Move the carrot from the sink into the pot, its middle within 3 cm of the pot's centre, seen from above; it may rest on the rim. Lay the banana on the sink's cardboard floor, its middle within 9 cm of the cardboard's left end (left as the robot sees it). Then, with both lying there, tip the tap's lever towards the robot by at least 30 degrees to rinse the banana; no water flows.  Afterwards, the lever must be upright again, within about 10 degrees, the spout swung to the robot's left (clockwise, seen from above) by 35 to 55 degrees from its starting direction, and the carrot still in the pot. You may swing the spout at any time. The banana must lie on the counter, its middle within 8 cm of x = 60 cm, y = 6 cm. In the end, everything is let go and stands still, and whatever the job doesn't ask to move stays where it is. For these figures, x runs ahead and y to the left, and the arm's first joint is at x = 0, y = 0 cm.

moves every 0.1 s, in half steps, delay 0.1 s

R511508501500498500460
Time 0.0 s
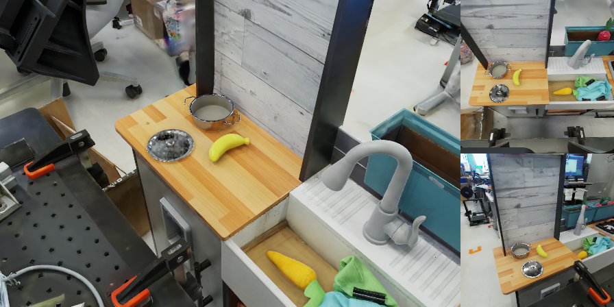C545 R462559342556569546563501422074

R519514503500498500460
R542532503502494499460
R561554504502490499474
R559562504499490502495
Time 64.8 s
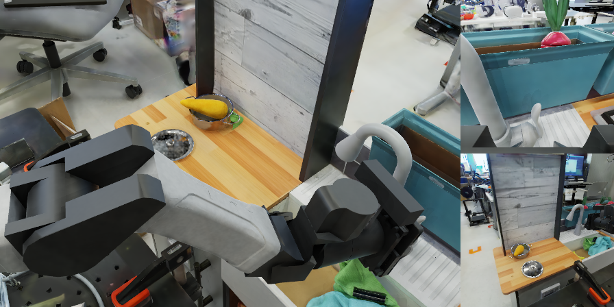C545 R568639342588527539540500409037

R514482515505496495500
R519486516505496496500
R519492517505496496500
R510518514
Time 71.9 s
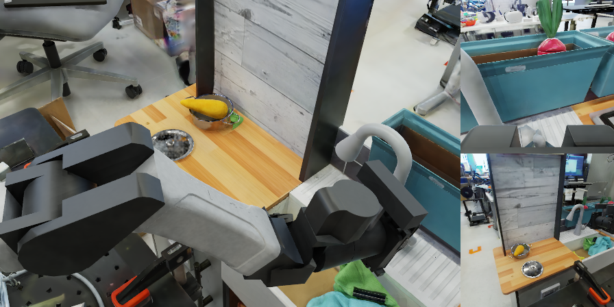C545 R568637341588526540540503409011

R496496495498496492500
R501490498500496492500
R504486501500498492500
R506488498500498492496
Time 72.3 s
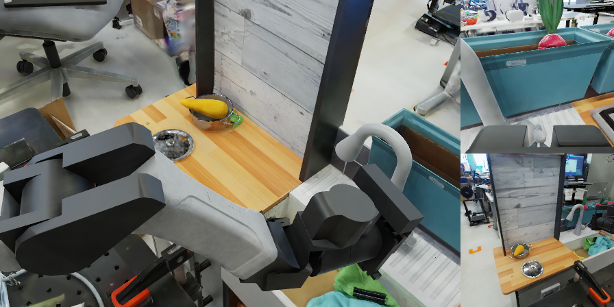C545 R567638341588526541541503409005

R503490497498498492495
R505492496498500492500
R505492495498502494500
R505494495
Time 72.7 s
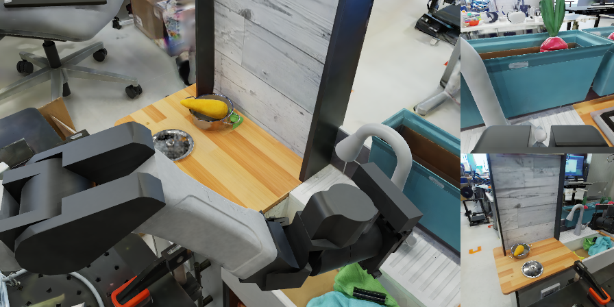C545 R566638341587525542542503409000

R505496496
R503498497
R503498497
hold
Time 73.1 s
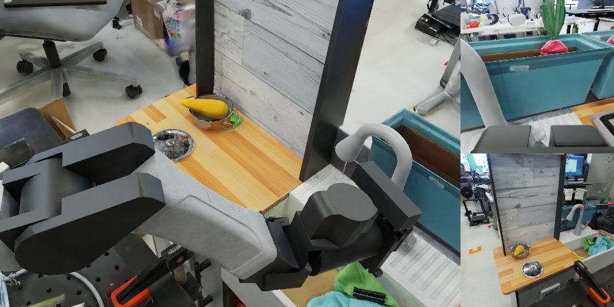C545 R567637341588523542542502409000

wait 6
R501502498500500500532
R501502498500500500532
R501500498500500500521
hold
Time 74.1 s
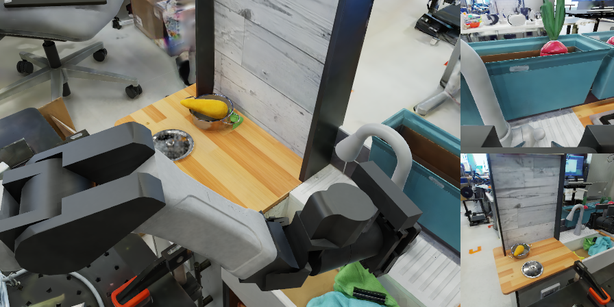C545 R567637341588523542542502409031

hold
hold
R502500501499498504500
R505498505498498509500
R507496509496496516500
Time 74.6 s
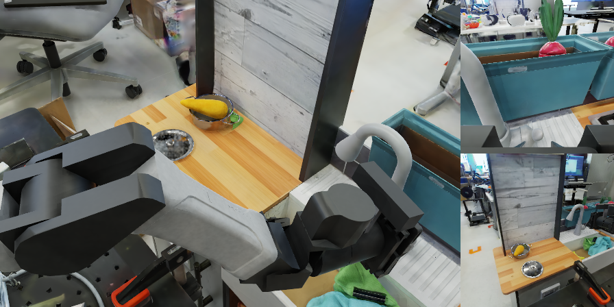C545 R567636341588523541542502409031

R503504510495496526500
R494516510495494526500
R486524510496494522500
R481532507497494519500
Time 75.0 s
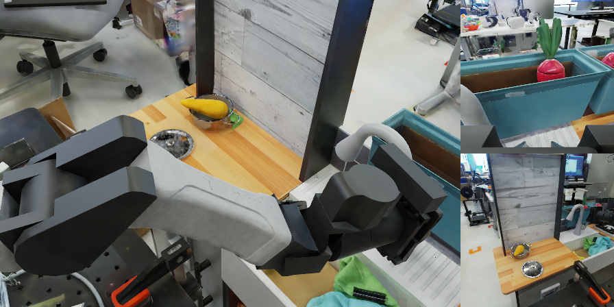C545 R572630342588524541542502409031

R480532510497492518500
R484526509497492513500
R486520510499492511500
R486518510501494510500
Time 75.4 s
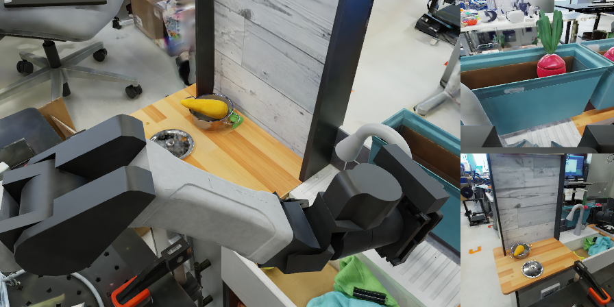C545 R571631342587528541542502409031

R486520508499494511500
R486522508499494511500
R486522508499494511500
R488518510500494508500
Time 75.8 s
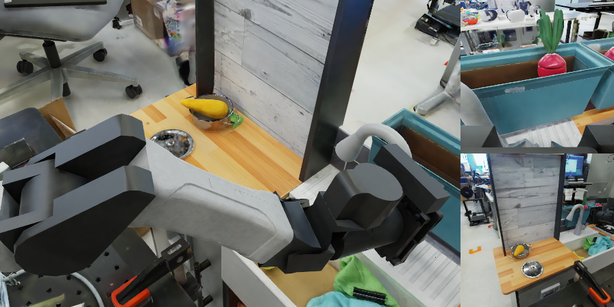C545 R571632342586529542543503410031

R491512507500496506500
R493506506
R497504503
R499502502
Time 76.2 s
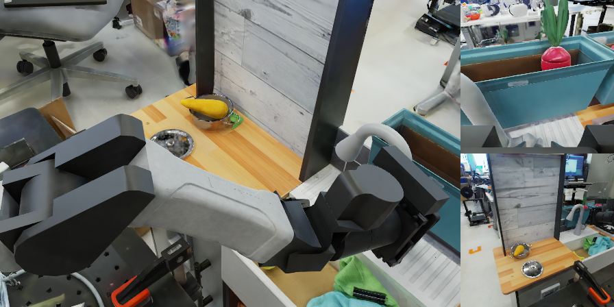C545 R569633342584532543544504410031

hold
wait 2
R501500502499500498495
R501500502501500498495
R501500502501500498489
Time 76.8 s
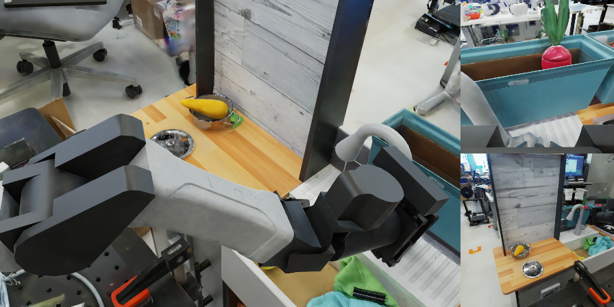C545 R569633342584532543545504411026

R501500502499500498489
R501500502499500498489
R499500502502500499493
R499500504502500499495
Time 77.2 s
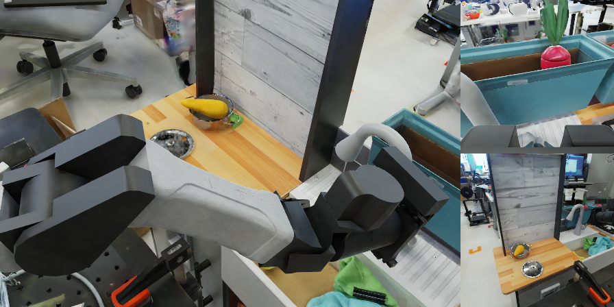C545 R569633342584532543544504410012

R501500502502500499494
R500500500501500498495
R500500500499500498495
R500502500500500494505
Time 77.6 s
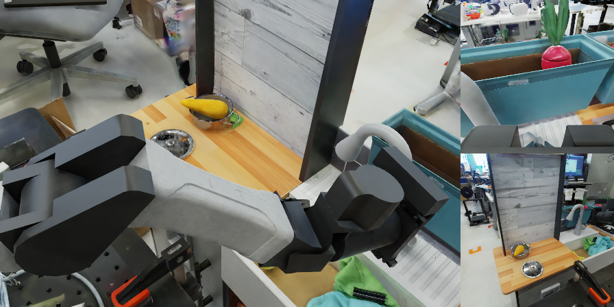C545 R569633342584532543545504411011

R498504499502502491500
R496506495505504486500
R496506493504504484500
R495508489502504485500
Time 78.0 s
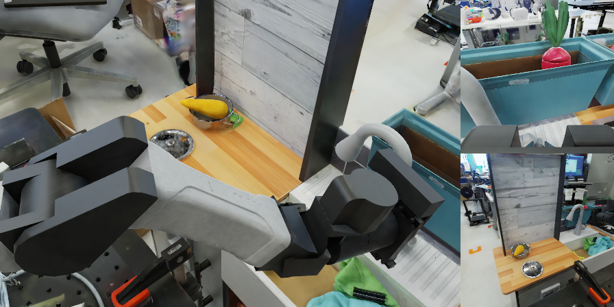C545 R569633342585528544545503411011

R493508489502504485500
R493508489501504487500
R493506491501504489500
R495504491500504492500
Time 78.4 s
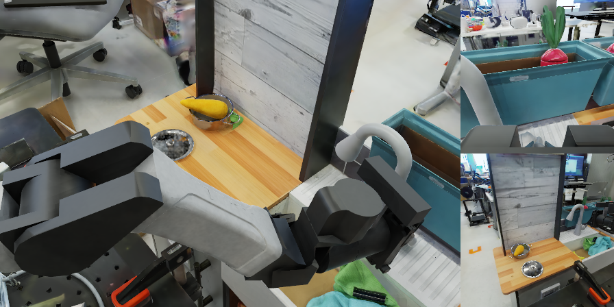C545 R568634342587522543544503410011

R496504493498504494500
R498504494
R498502494
R498502494
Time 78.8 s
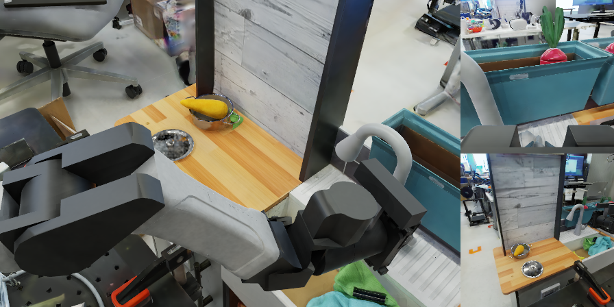C545 R568634341588521543543503410012

R498502494
R498502494
R498502494
R500504494
R501508496
R506512498498504501500
R509516504497506503500
R516516506497506503500
R522516511497508503500
R517522508495508504500
R514528506495510505500
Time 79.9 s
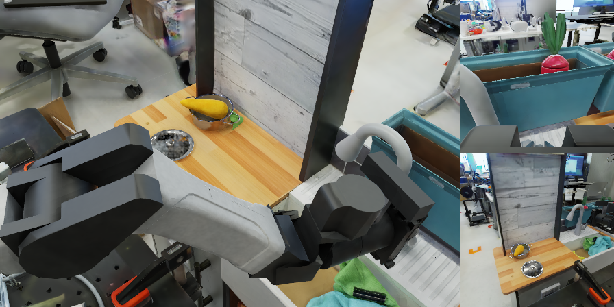C545 R571632343588520543544503410011

R514532505495510505500
R509534504495510505500
R507536502494508508500
R504538501494508508500
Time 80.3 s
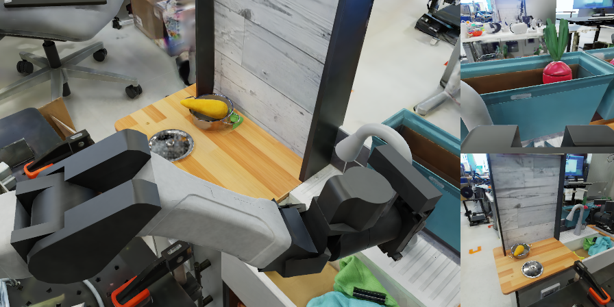C545 R573631345588519543543502410011

R506530500495508505500
R503524497495508505500
R503516497495508504500
R503514497497508503500
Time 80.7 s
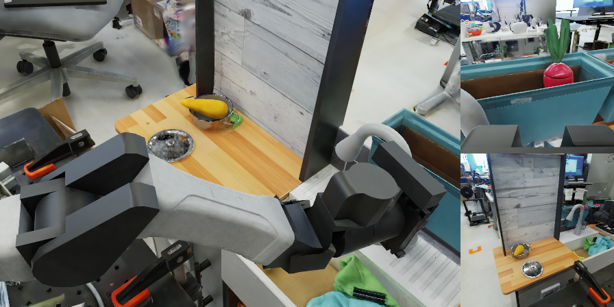C545 R574631346588520543543503410010

R503514495496508501500
R503514495496508501500
R503514495496508501500
R501514496496508501500
R503514495496508501500
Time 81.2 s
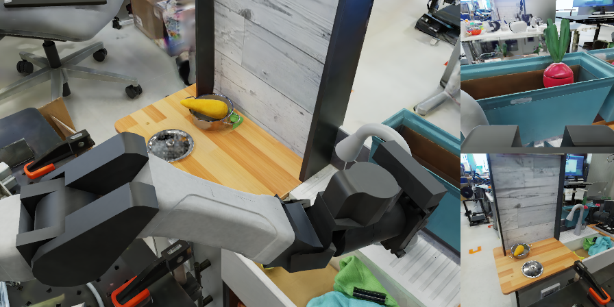C545 R574631346588520543543502410010

R503514495496506501500
R501514496496506501500
R499514496
R498514494
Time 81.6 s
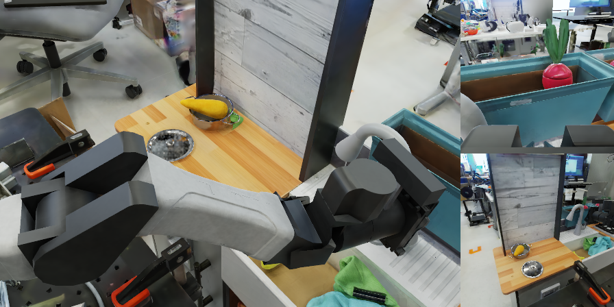C545 R575631346589520540541502409010

R498514494
R498514494
R498512494
R498512494
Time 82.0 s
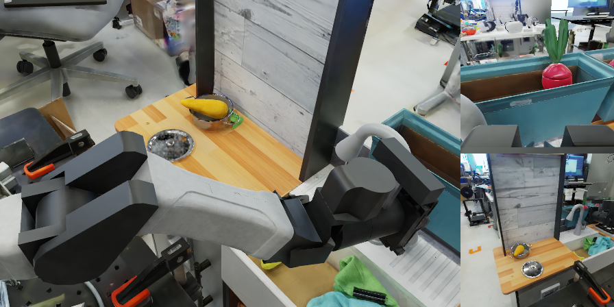C545 R575631346590520539540502408010

R498512494
R497512497
R497512497
R497512497
R497512497
R496512499
R496512499
R498512499
R496512499
R496512499
R496512499
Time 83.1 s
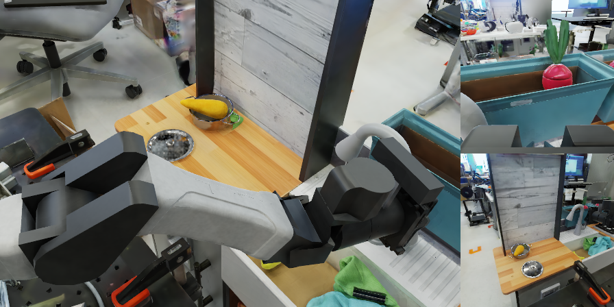C545 R575631346590520539540501408010

R496512499
R498510499
R498510501
R500508500
R501508502
R502506501
R503506503
R501506502
R499506502502500506500
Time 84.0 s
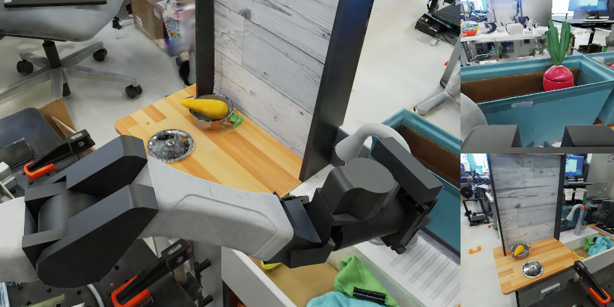C545 R576631347590518540540500409010

R498506501500500508500
R498506501500500508500
R498506501500500508523
R496506501502500506523
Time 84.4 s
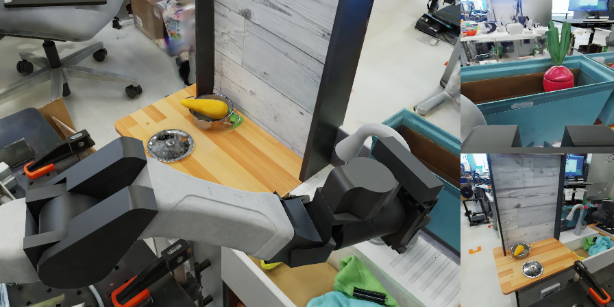C545 R576631346590519539540499408014

R497502503504498505515
R500486508
R505474509505496496500
R505470511507496494500
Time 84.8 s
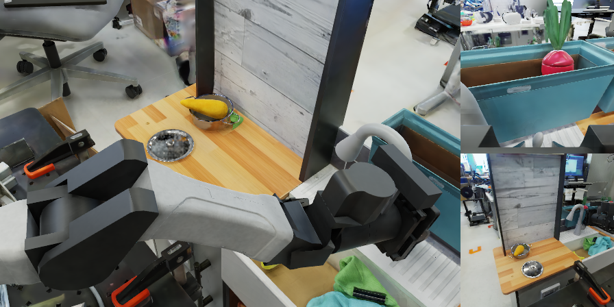C545 R574635345589525538539500408033

R507470511507496494500
R507470509507496494500
R507470509504498493500
R507472509504498493500
R506472507504498493500
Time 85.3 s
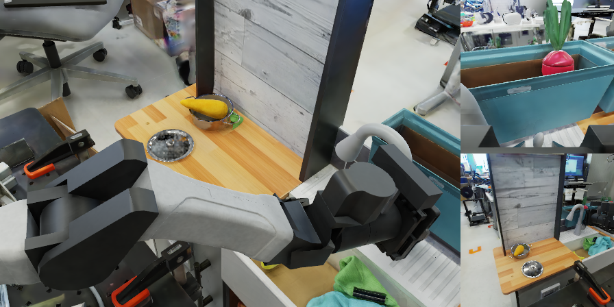C545 R574635346589525538539501408033

R507474504502498493500
R507474504502498493500
R505478503
R505480503
